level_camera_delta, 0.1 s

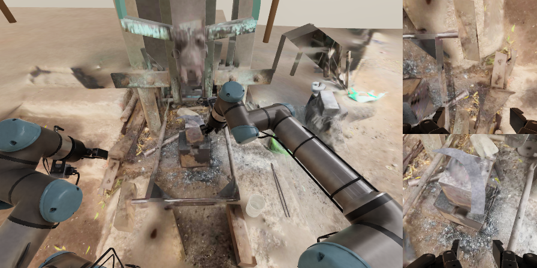R 50 585 585, -16 93 33, 91 1 41, 49. L -408 551 417, 2 88 47, -100 1 2, 88. Camera 961, 0 71 70, 100 -1 0

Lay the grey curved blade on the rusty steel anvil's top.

done
